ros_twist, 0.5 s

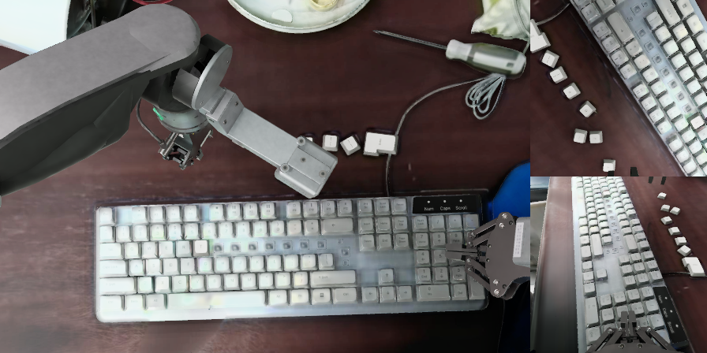R 274 -131 34, 16 78 -60, 98 -19 1, 0. L 403 145 51, 0 -1 -100, -85 52 -1, 19. Camera 165 80 985, 21 -1 -98, -3 -100 0

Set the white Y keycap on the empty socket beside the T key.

right_twist: {linear: {x: 0.000, y: 0.000, z: 0.000}, angular: {x: 0.00, y: 0.00, z: 0.00}}
right_gripper: {position: 0.000}
left_twist: {linear: {x: 0.030, y: 0.000, z: -0.040}, angular: {x: 0.00, y: 0.00, z: -0.13}}
left_gripper: {position: 0.024}
